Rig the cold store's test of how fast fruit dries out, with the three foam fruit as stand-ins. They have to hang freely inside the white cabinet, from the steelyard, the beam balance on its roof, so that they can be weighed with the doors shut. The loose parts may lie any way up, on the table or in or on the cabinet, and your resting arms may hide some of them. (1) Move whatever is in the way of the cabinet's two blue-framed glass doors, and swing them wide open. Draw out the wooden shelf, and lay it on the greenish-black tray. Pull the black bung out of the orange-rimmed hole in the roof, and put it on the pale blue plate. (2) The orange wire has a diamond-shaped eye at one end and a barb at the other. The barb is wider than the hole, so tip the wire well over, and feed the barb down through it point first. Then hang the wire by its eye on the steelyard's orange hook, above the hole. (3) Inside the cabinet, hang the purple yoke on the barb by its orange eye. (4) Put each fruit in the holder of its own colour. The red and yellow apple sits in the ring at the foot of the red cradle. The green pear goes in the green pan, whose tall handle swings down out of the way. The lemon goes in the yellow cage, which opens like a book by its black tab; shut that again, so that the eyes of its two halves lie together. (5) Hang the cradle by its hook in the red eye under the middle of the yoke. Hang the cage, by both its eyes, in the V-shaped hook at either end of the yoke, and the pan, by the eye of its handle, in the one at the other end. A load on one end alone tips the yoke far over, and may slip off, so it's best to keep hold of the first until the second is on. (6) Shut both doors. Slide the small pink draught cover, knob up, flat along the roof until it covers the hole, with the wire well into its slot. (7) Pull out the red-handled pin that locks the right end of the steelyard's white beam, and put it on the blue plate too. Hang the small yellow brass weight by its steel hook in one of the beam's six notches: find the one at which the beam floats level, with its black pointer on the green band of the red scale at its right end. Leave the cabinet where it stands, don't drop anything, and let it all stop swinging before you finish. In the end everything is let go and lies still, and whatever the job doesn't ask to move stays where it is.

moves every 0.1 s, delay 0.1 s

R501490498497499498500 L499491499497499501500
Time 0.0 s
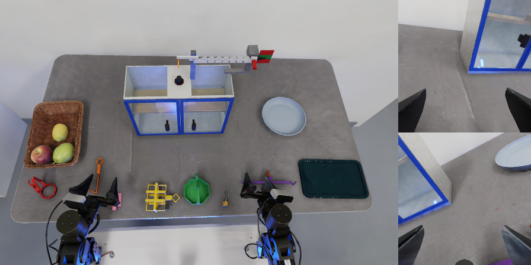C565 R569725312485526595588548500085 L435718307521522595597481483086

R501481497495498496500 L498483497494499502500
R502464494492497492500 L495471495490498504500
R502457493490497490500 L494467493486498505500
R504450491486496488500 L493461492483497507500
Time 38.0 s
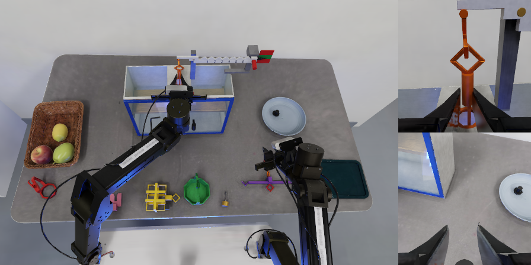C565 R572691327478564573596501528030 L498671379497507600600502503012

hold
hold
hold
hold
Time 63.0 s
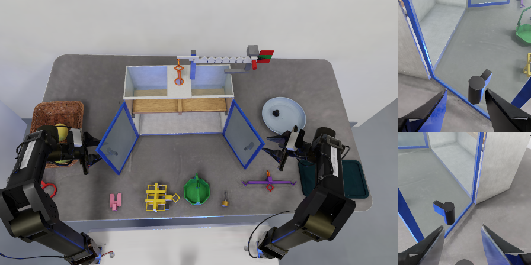C565 R575712338422549540545500589040 L434717331581552529534499406041

R498500498 L489492497499491498500
R498500499 L492495497499493498500
R498500499 L492495497499493498500
R498500499 L491493497499493498500
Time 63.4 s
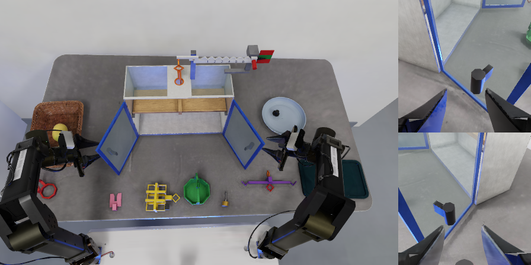C565 R575711338422548540545500589040 L429714330577552537544499410041

R498500499 L492494497499494498500
R498500499 L493495497499494498500
L493495497499494499500
L493494497500494499500
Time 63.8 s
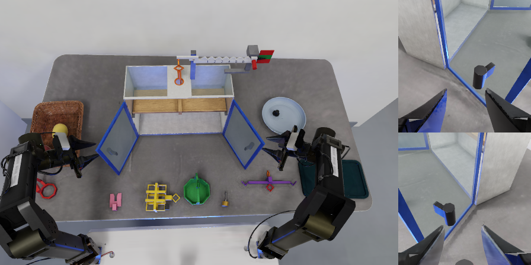C565 R575711338422548540545500589040 L426713329574552543551499414041

L495496498500496499500
L497498498
hold
hold
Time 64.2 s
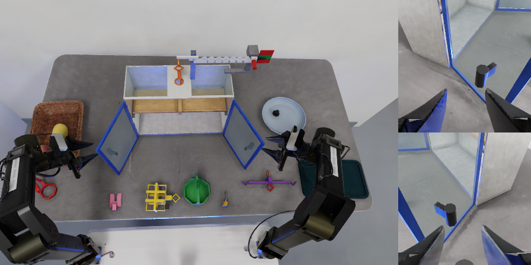C565 R575711338421548539545501589040 L425712329572552546554499416041

hold
hold
hold
hold
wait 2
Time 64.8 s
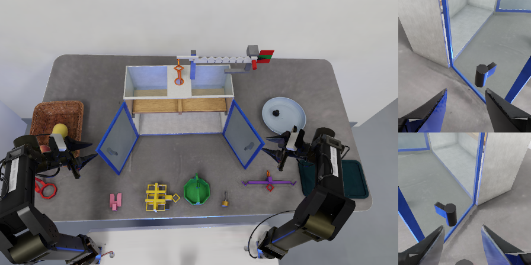C565 R575711338421548539545501589040 L425711329573551546554499416041

hold
R501499490501504497500 L500500496497496501500
R501497480502509493500 L499500491494492503500
R503494470503515488500 L497500486491487506500
R504495466503518485500 L496501483489484507500
R494494464500524485500 L496501479486480508500
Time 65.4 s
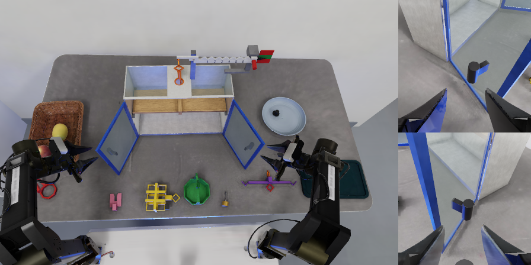C565 R573709328431553549555494583040 L425710324566557549563494423041

R485493465498528485500 L495502476484478509500
R480491473498533491500 L494502474482476510500
R480490480499537497500 L493502471481474510500
R479488492502539507494 L493502470481473510500
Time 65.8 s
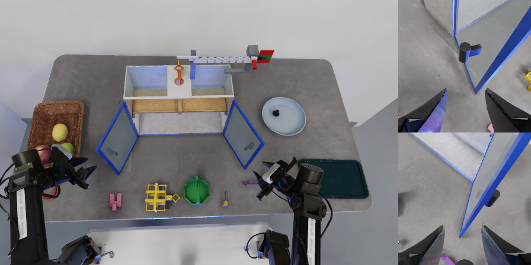C565 R565707313458563566575483564040 L425709314545573552582490443041

R478484500506540513494 L493501469481472511500
R465482511509535516495 L492501471483474510500
R453480517512531516500 L491499474485475510500
R446483526511523512500 L492498478488478509500
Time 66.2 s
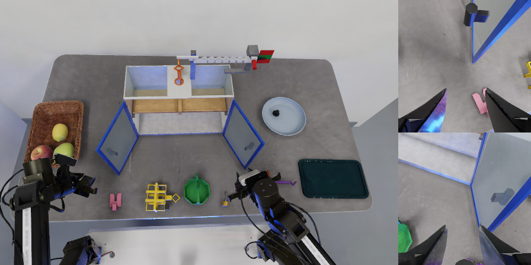C565 R549705311478559578594491534034 L425710303521588542596490472041

R445482532509516510500 L493497480490481508500
R448483543505510508500 L493497485492484507500
R451485550503507506500 L493497488494486506500
R458485558502506505500 L494497492496489505500
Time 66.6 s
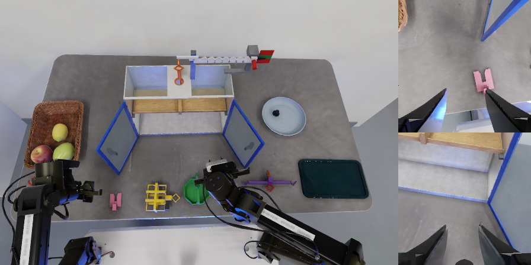C565 R527704322486555582598496519034 L424710295507595532600495493041

R463486561501506505500 L495497495497492505500
R467485558502506504500 L495497498499495504500
R469486553502506502500 L495497500500497503500
R474487546503506501500 L496497502501498502500
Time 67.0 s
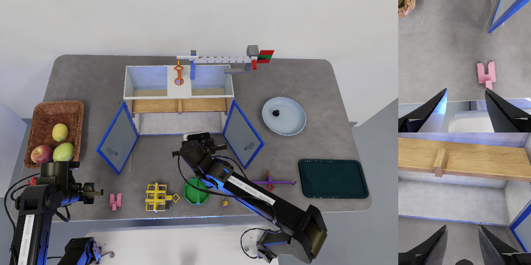C565 R511702342489557582599499514034 L424710293502596527600498501041

R478489541503506500500 L496497503502498502500
R484491533503505499500 L496498503502499503500
R488491528503505499500 L496498503502499503500
R494491522503505499500 L496497503502499502500
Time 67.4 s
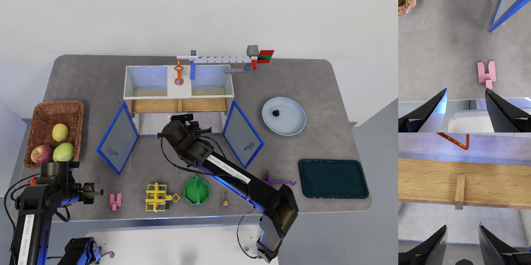C565 R501700355491557582599499511034 L424710292501596527600498502041

R497492518503505499500 L496497503502499502500
R501494513503505499500 L497497503502499502500
R503494510503504500500 L497497503502500502500
R504494507503504500500 L497498503502500502500
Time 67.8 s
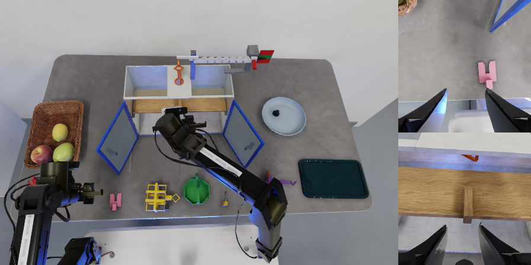C565 R498700359493557582600499509034 L424710292501596527600498503041

R504494506504504500500 L497497503502499502500
R504494506503503500500 L497497503502499502500
R503494506503503500500 L497498503502500502500
R503495505503503500500 L497497503502500502500
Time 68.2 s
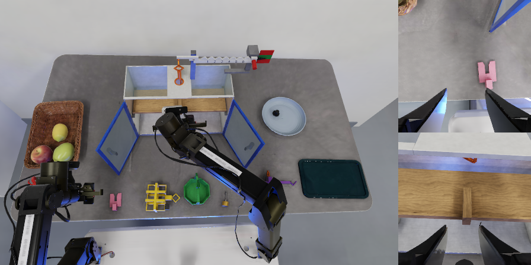C565 R498700360494557582600499508034 L424710292501596527600498503041

R503495505503503500500 L497497503502499502500
R503495505503503500500 L497497503502499502500
R503495505503503500500 L497497503502500502500
R503495505503503500500 L497498503502500502500
R503495505503503500500 L497497503502500502500
R503495505503502500500 L497497503502499502500
R502496503 L497498503502499502500
R501497502 L497498503502500502500
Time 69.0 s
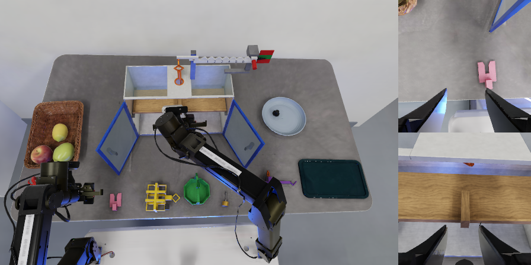C565 R498699360495555583600499507034 L424710292501596527600498503041

R501498501 L497497503502500502500
R501499501 L497497503502500502500
R501499501 L497498503502499502500
R501499501 L497497503502499502500
R501499501 L497497503502500502500
R501499501 L497497503502500502500
L497497503502500502500
L497498503502499502500
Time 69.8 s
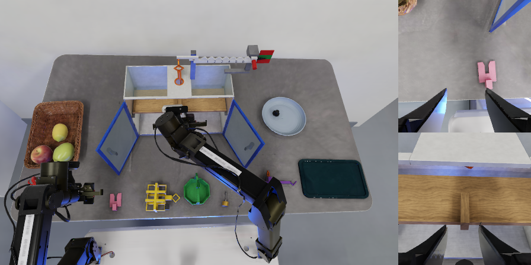C565 R499699361495555584600499506034 L424710292501596527600498503041

L497498503502499502500
R501505508 L497497503502500502500
R501511516 L497497503502500502500
R500513519 L497497503502500502500
R497511517 L497497503502499502500
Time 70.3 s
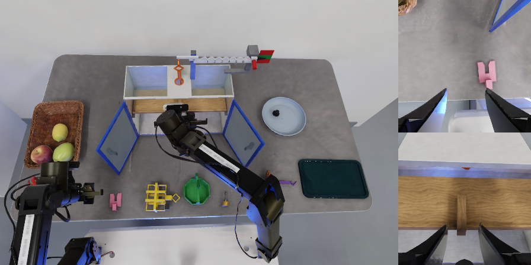C565 R500701365497554584600498505034 L424710292501596527600498503041

R496507513 L497497503502499502500
R496503508 L497498503
R497503506 L497498503
R496503506 L497498503
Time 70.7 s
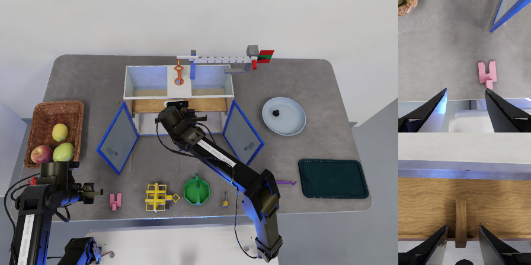C565 R499704369497554584600498505034 L423709292501596527600498503041

R497505507 L497498503
R497505507 L497498503
R497503507 L497498503
R497503507 L498498502
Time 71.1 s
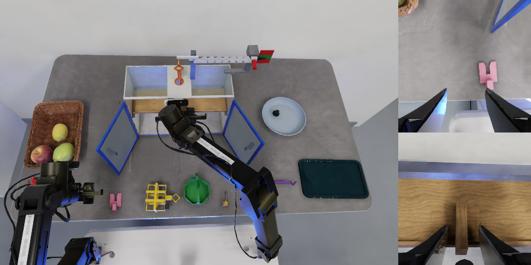C565 R499706371497554584600498505034 L423709293500596527600499503041

R497502504 L499498502
R497501502
R497501500
R497501500
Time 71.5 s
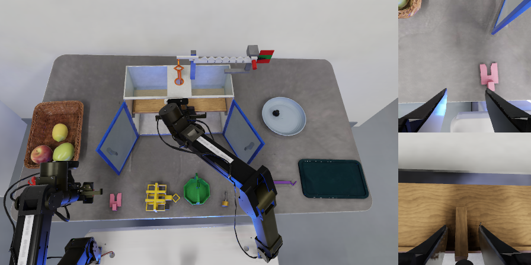C565 R499707373497554584600498505034 L423709293499596528600500503041

R497501500
R497501500
R497501500
R497501500
R498501500
hold
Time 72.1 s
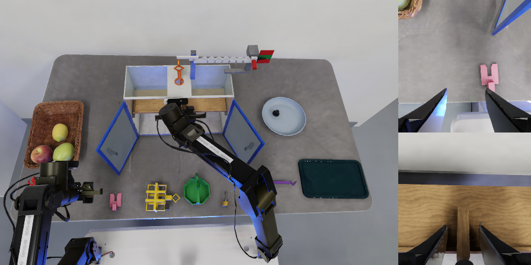C565 R499707373496554584600499505034 L423709293499596528600500503041

hold
R499501499499500500466
R499501500500500500466
R500501499500500500481
R500501499500500500489
